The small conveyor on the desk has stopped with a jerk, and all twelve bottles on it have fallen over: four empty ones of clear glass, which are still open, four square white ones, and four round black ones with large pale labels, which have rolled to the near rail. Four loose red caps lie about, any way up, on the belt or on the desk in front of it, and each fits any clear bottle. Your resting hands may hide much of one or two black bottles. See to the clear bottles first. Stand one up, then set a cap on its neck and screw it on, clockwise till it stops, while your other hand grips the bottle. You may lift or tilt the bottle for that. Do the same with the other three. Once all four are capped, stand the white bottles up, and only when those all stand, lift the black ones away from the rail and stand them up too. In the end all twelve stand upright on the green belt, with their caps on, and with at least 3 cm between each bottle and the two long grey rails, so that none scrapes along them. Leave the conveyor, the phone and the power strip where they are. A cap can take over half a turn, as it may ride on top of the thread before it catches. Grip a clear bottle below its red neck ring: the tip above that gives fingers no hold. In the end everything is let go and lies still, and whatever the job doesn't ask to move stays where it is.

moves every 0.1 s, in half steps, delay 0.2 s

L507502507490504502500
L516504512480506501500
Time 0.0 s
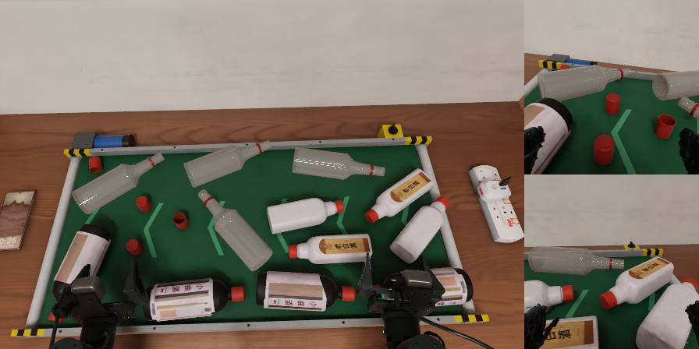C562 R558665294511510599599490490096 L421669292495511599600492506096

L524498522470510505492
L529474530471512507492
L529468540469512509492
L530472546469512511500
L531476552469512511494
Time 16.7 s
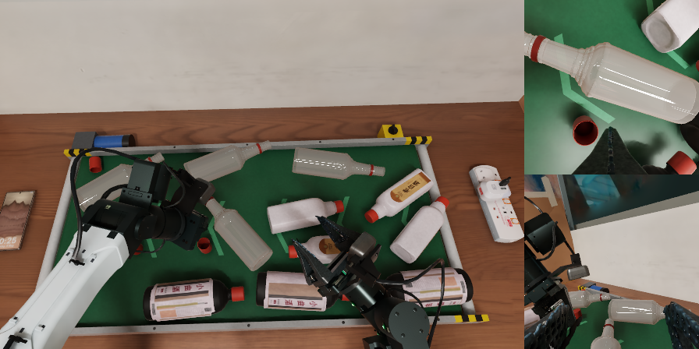C562 R514643299432479570570511571065 L467674314549584524580468449000

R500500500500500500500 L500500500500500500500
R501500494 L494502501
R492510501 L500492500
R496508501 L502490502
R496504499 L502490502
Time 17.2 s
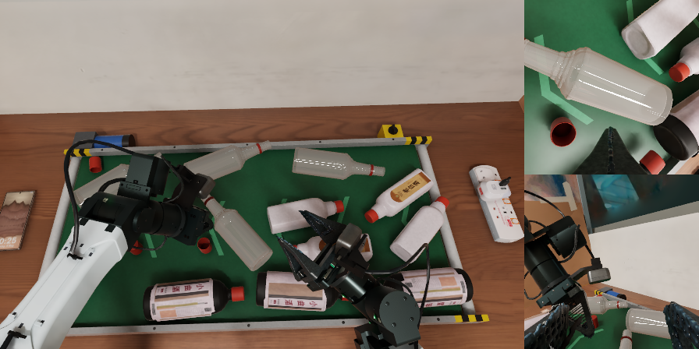C562 R509640299427477564564511576065 L469672314554581520579459454000

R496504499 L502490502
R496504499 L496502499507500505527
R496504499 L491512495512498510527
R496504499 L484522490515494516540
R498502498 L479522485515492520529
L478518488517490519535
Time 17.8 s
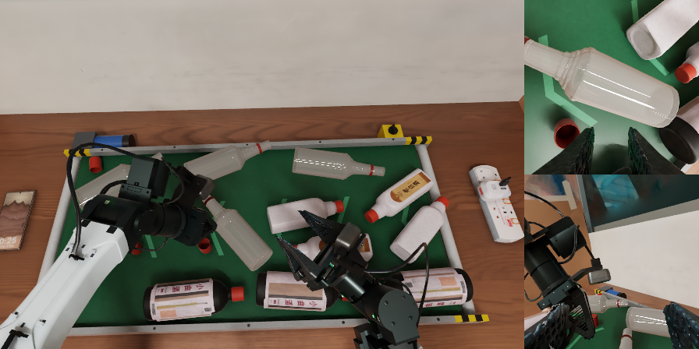C562 R509641300427477564564511576065 L468674314552582522580462453033

L474518490520488521522
L472524489518488521509
L472524490518488521500
L472522490518488521500
L472520489518488521500
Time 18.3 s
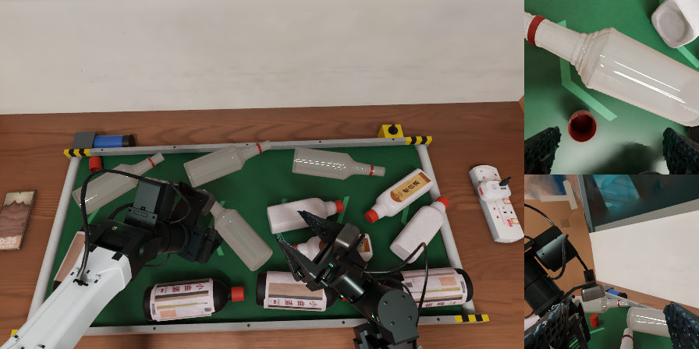C562 R509641299427477564564511576065 L465681311541585532585476453073

L469516487518486521500
L467514487518486521500
L473522498517486519500
L481532509515488516500
L488536516510490511500
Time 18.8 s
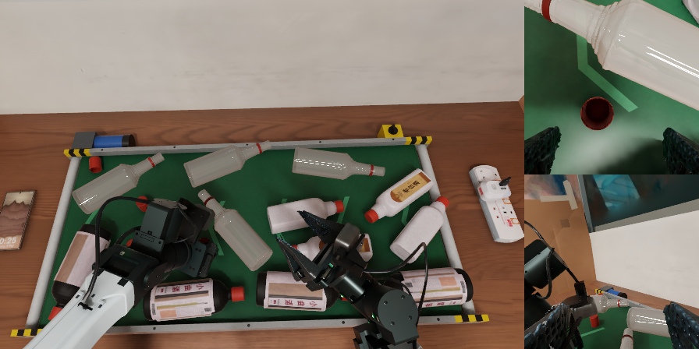C562 R509641299427477564564511577065 L462686308530586541589490455073

L492540515503492508500
L494540513499494506500
L495530509499496506500
L497524509
L499520506
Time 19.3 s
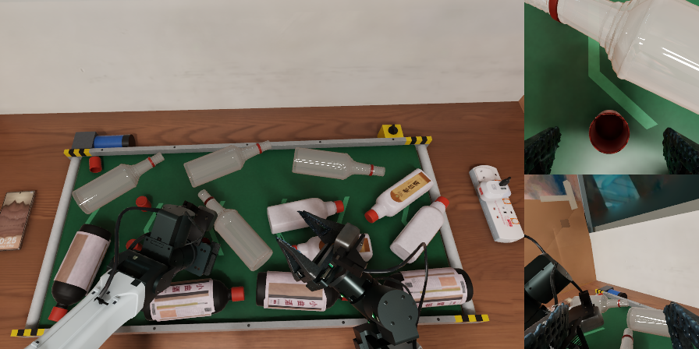C562 R509641299427477564564511577065 L462693311524585546591497458073

L499520506
L499522504
L497522505
L497522505
L496516501
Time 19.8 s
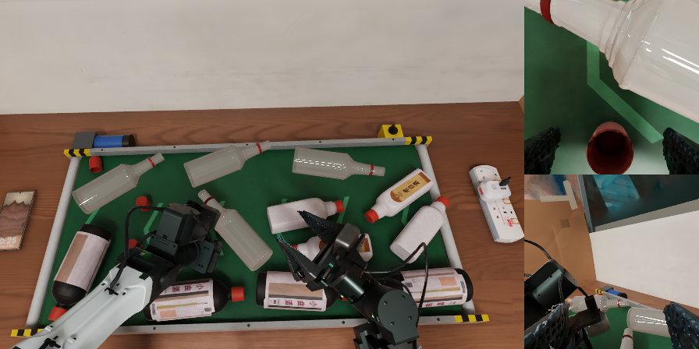C562 R509641299427477564563511577065 L462696313524585546591497458073

L496510499
L494506499
L496506499
L496504499
L494506499
L496504499
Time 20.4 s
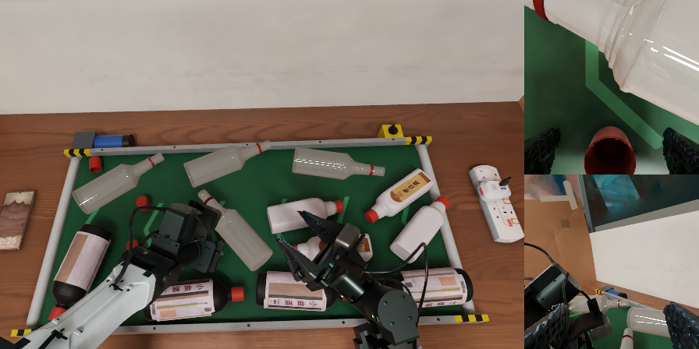C562 R509641299427477564563511577065 L463698313524586546591497458073

L496504499
L498502500
hold
hold
hold
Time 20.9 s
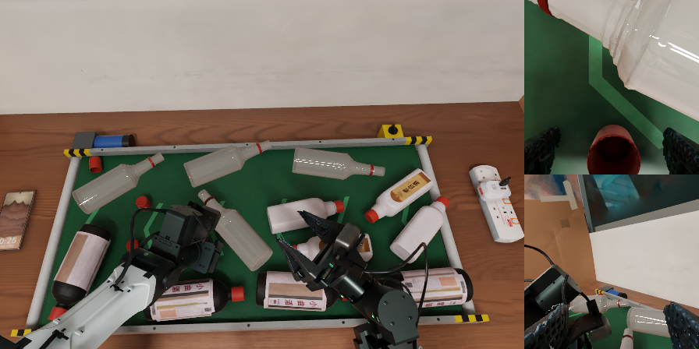C562 R509641299427477564563511577065 L462698313522586547591499459073

L499502494500500500482
L496504490500500498482
L496502490500500498460
L499496496502500498460
L502490502504500497461
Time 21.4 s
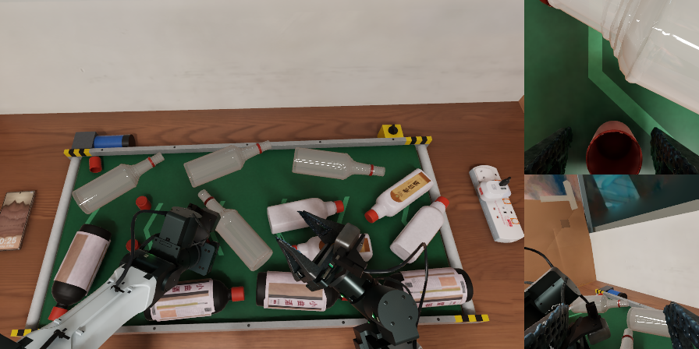C562 R509641299427477564563511577065 L461700312522586546591499459048

L502488502504500497472
L502488502504500497472
L502488502504502497472
L503488504
L503488504
L502490502
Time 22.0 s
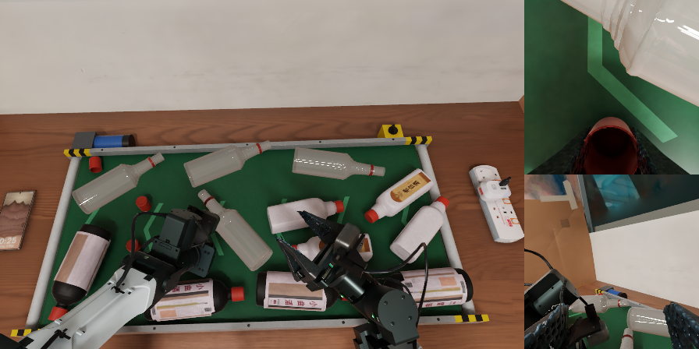C562 R509641299427477564564511576065 L461700312522586546591498460029

L500494502
hold
hold
hold
hold
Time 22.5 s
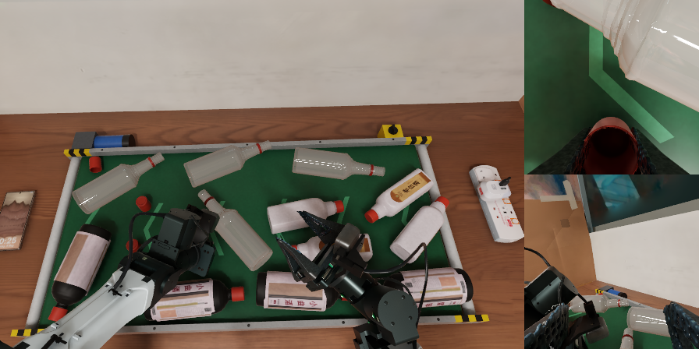C562 R509641299427477564564511576065 L461699312522585547591499460029

hold
hold
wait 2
R495502497494496503500 L500470500
R491504495489490508500 L500440500
R491502495489490508500 L503434508
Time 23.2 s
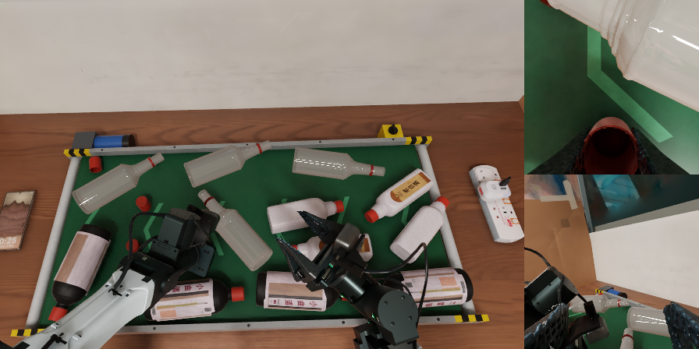C562 R509641299427477564563511577065 L461699311522586546591498459029

R489504496486488511500 L518410525506498489490
R485506494482484513500 L521406519497496484490
R485508494480484513500 L523406518495496481490
R474506500478482514500 L534402519491492469490
R464500506476480516500 L541406513483490460490
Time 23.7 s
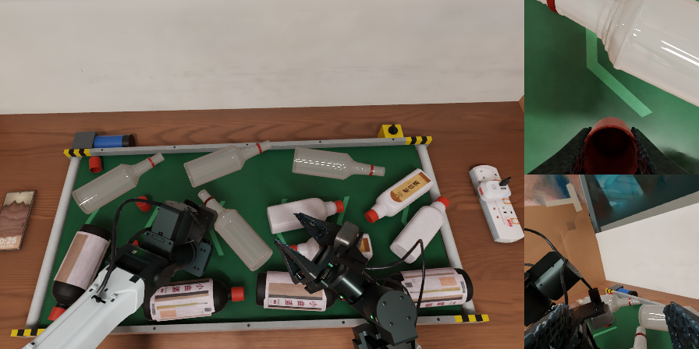C562 R507641299425477562559520579065 L462688309524588541591495458029

R455490520484486513500 L548412510476490455490
R449472533493492509500 L552418510474490452490
R467470532501500506500 L554428507470490452490
R488478526501504506500 L553436503465492451490
R501488518501506504500 L554436505463492451490
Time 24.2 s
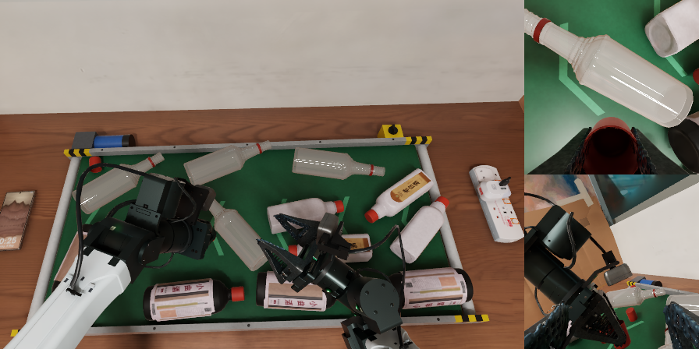C562 R499642300420480556548533581065 L468672309541586531588470464029

R500488514 L554434505463492451490
R500486512 L554432505464492453490
R498486512 L551430504464492453490
R500490510 L549430504462492452490
R499496506 L549430504460494452490
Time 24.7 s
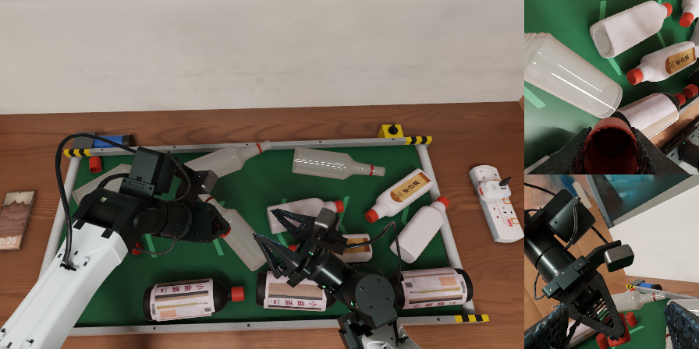C562 R498641301421479557549533581065 L477661309563576515577441476029

R501496504 L547430504460494454490
R500496502 L543432505462496456490
L531446505470496466490
L525452506471496470490
L522458509473496474490
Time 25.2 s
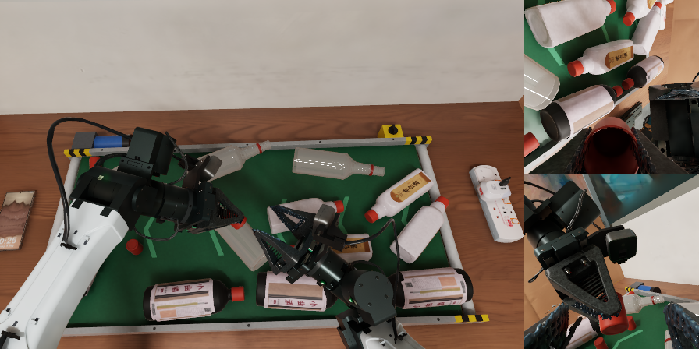C562 R498640303421478558550534580065 L485650308580559503559420493029

L520460511474496476490
L518464509476498478490
L512474510481498483490
L508478511484498487490
L508478513484498487490
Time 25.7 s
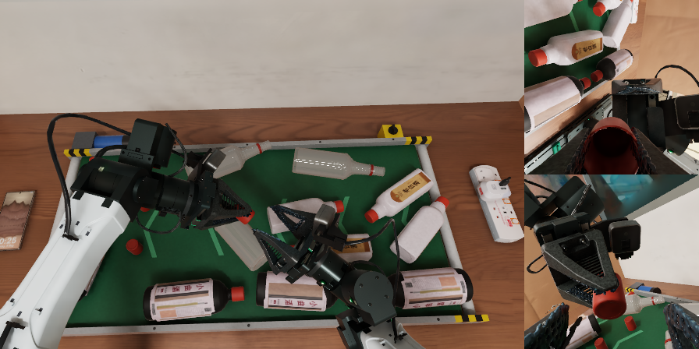C562 R498640303421478558549533580065 L489644308588548497548412503029

L508476513484498487490
L508476513484498487490
L508476513484498487490
L506482511486498490490
L502488512489498494490
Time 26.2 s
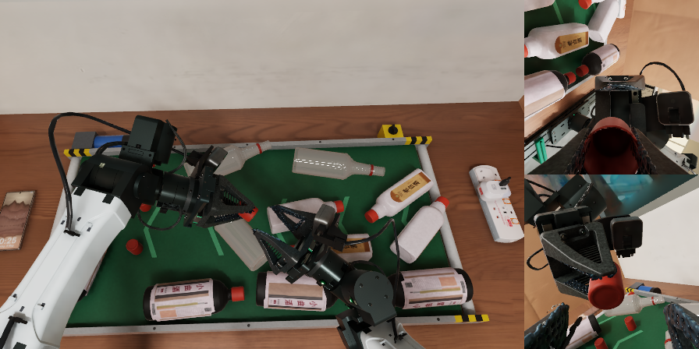C562 R498640303421478558549533580065 L491641308591542495542410509029

L500492514491498495490
L500492514493498495490
L500494514493498497490
L500496514493498497490
L500498510493498497490
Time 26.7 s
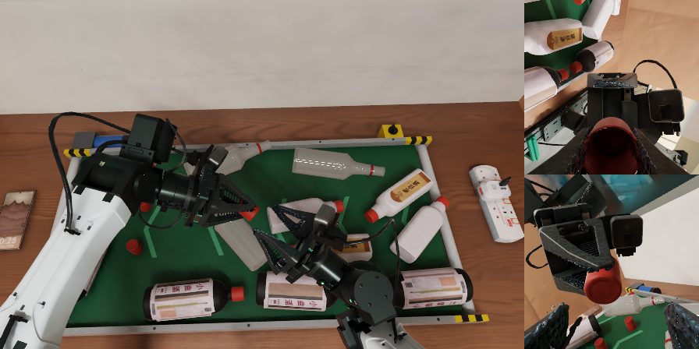C562 R498640303421478558549533580065 L492639308592539494540409511029

L499498506
L500496502
hold
hold
hold
